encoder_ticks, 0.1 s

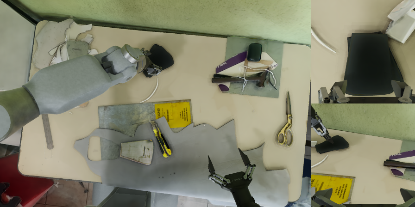R joints -121 73 70 136 20 -32 -38, 302 -323 197, 78 26 -57, 30 -95 -2, 102. L joints 160 83 -77 -61 66 -27 2, 621 -70 46, 28 -32 -90, 75 67 0, 71. Camera 406 -91 914, 5 1 -100, 9 -100 0
675,2873,2845,3590,2280,1687,1610,102,3871,2990,1167,1352,2804,1745,2073,71

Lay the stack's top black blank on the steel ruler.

675,2873,2845,3590,2280,1687,1610,102,3871,2990,1167,1349,2804,1746,2076,70
